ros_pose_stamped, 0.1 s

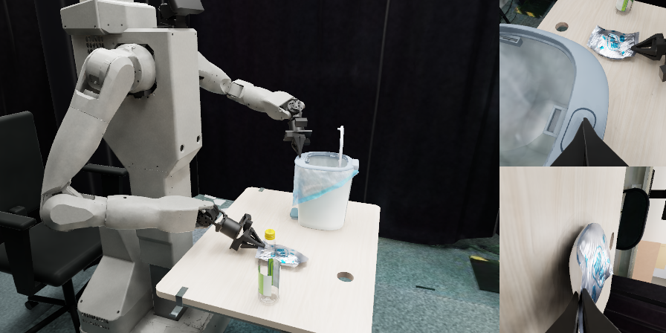R 447 -119 33, 90 7 -42, 42 3 91, 3. L 496 188 260, 29 -69 -66, -92 -39 0, 0. Camera 771 -1126 698, -32 88 -34, 94 34 0
right_pose: {position: {x: 0.4470, y: -0.1188, z: 0.0328}, orientation: {x: 0.575, y: 0.617, z: 0.395, w: 0.364}}
right_gripper: {position: 0.0031}
left_pose: {position: {x: 0.4963, y: 0.1879, z: 0.2596}, orientation: {x: 0.760, y: -0.504, z: 0.342, w: 0.228}}
left_gripper: {position: 0.0000}

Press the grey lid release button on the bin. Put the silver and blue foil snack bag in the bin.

right_pose: {position: {x: 0.4475, y: -0.1195, z: 0.0355}, orientation: {x: 0.574, y: 0.617, z: 0.396, w: 0.366}}
right_gripper: {position: 0.0000}
left_pose: {position: {x: 0.4971, y: 0.1941, z: 0.2567}, orientation: {x: 0.769, y: -0.500, z: 0.333, w: 0.220}}
